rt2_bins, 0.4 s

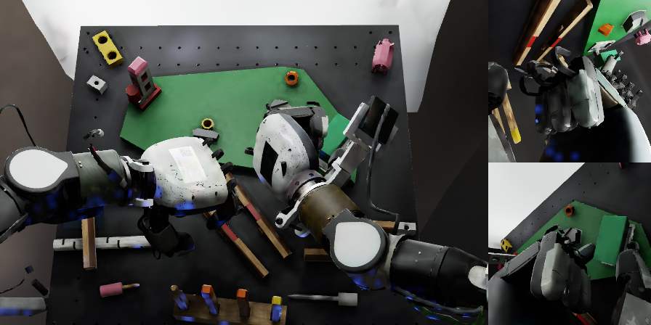R 490 -121 64, 23 -23 -95, -67 -74 2, 27, tips 40 97 66, 43 44 72, 23 74 2, 36 73 -13, 47 71 -29. L 379 45 61, -55 -32 -77, 60 -80 -9, 22, tips 35 -96 76, 32 -45 78, 25 -73 17, 41 -70 5, 56 -67 -8. Camera 153 -24 854, 38 1 -93, -4 -100 -3

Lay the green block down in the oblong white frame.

0 128 128 128 128 128 128 255 128 128 128 128 128 128 128 128 128 128 128 128 128 128 128 126 127 126 127 129 120 179 128 128 128 128 128 128 128 128 128 128 128 128 128 128 128
